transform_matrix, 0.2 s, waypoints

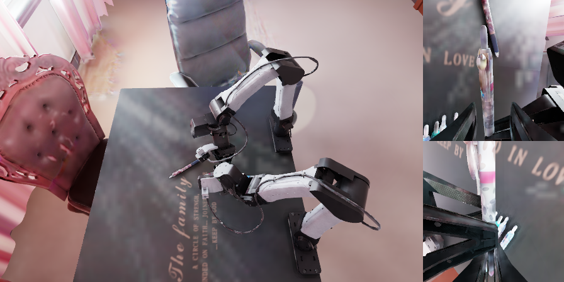R 254 -31 79, -15 59 -79, 38 -71 -60, 9. L 285 -7 84, 37 -70 -61, 14 -61 78, 36. Camera 316 455 948, -1 -57 -82, -100 2 0
right matrix: 0.915 0.376 -0.148 0.254 0.386 -0.706 0.594 -0.031 0.119 -0.601 -0.791 0.079; gripper: 0.009
left matrix: 0.917 0.136 0.374 0.285 0.375 -0.612 -0.697 -0.007 0.134 0.779 -0.612 0.084; gripper: 0.036

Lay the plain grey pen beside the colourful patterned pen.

right gripper: 0.003
left matrix: 0.915 0.143 0.378 0.287 0.381 -0.616 -0.689 -0.006 0.135 0.775 -0.618 0.080; gripper: 0.033
